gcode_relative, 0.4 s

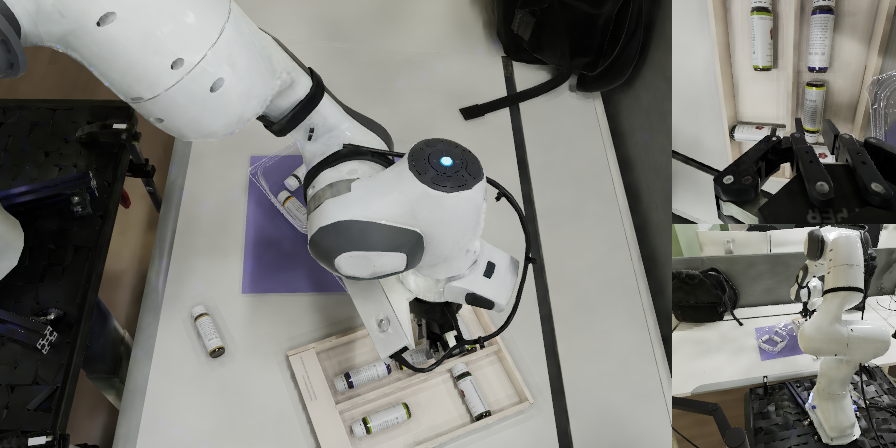R 640 -123 60, 7 -12 -99, -36 92 -14, 28. Camera 525 -445 878, -1 53 -85, 100 2 0

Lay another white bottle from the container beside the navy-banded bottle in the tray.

G91 G1 X-20.4 Y38.0 Z32.1 A1.2 B0.9 C3.4 S27.6
